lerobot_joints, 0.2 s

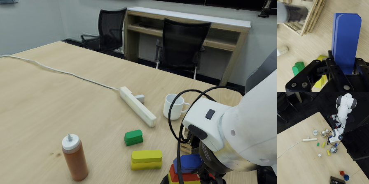R joints 38 15 10 -135 -41 143 36, 371 328 111, 25 -25 -94, -66 67 -35, 32. Camera 356 611 485, 49 -67 -57, -78 -62 5
{"j1.pos": 37.5, "j2.pos": 15.1, "j3.pos": 9.8, "j4.pos": -135.3, "j5.pos": -40.5, "j6.pos": 143.1, "j7.pos": 36.0, "grip.pos": 36}

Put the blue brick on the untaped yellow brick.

{"j1.pos": 34.2, "j2.pos": 14.2, "j3.pos": 10.6, "j4.pos": -136.5, "j5.pos": -34.3, "j6.pos": 146.4, "j7.pos": 28.7, "grip.pos": 0}
